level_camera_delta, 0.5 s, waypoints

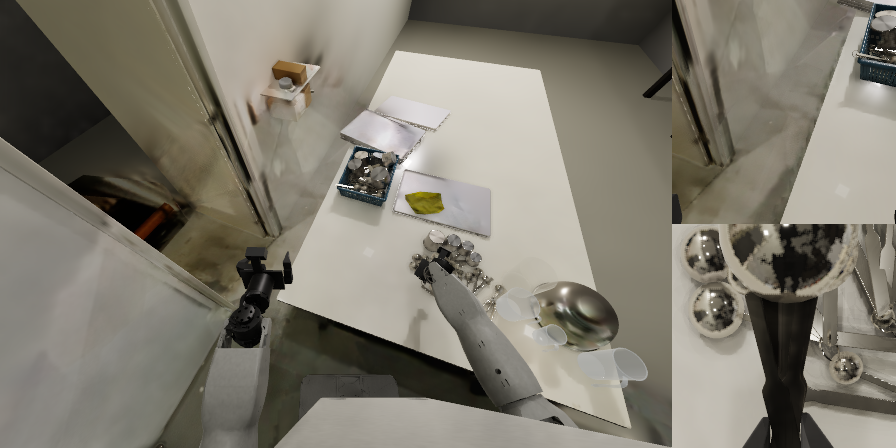R 346 860 333, 21 92 32, 83 0 -56, 13. L -185 603 290, 1 36 93, 100 1 -2, 89. Base. Camera 967, 0 84 55, 100 1 0

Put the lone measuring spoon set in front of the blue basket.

R453504494496483498487 B500500500
